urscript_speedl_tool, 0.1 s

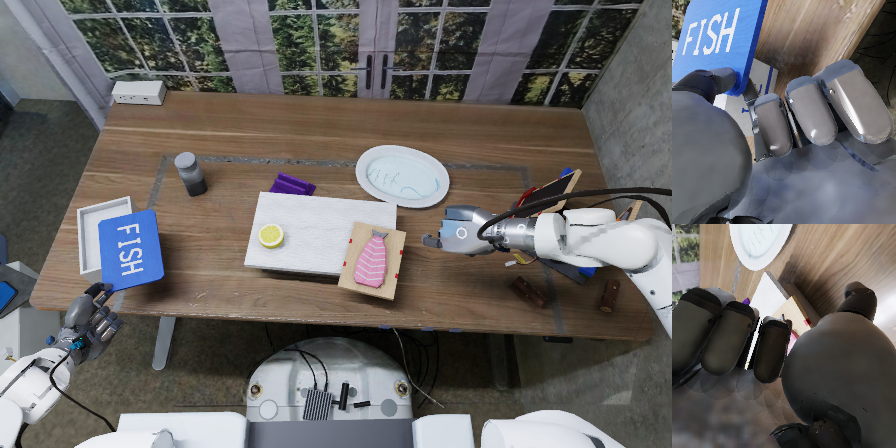R 249 797 428, 9 84 54, 92 13 -37, 69, tips -66 -119 237, -66 -203 237, -25 -143 134, -4 -144 128, 9 -151 122. L -466 862 346, 46 10 88, -8 99 -7, 4, tips -74 152 217, -73 163 217, -40 140 131, -21 144 128, -4 149 121. Camera 986, 1 86 50, 100 -1 0

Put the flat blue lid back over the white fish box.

speedl(in_tool([0.086, 0.104, 0.001, 0.04, 0.27, 0.16]), a=5) # right
rq_move(63) # right
set_thumb([0.000, 0.000, 0.000]) # right
set_index([0.000, 0.000, 0.000]) # right
set_middle([0.000, 0.000, 0.000]) # right
set_ring([0.000, 0.000, 0.000]) # right
set_little([0.000, 0.000, 0.000]) # right
speedl(in_tool([-0.121, 0.014, -0.010, 0.03, -0.03, -0.10]), a=5) # left
rq_move(255) # left
set_thumb([0.000, 0.000, 0.000]) # left
set_index([0.000, 0.000, 0.000]) # left
set_middle([0.000, 0.000, 0.000]) # left
set_ring([0.000, 0.000, 0.000]) # left
set_little([0.000, 0.000, 0.000]) # left
